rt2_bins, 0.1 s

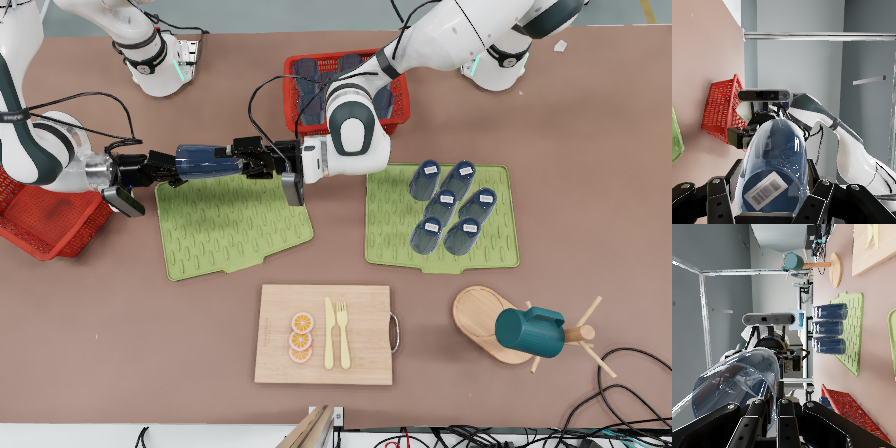R 462 -270 261, -1 100 3, 0 3 -100, 8. L 463 -204 294, 5 -100 1, 0 1 100, 66. Camera 891 64 1040, -35 -3 -93, 0 100 -3

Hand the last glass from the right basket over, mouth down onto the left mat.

0 128 128 128 128 128 128 245 129 129 127 128 127 130 183
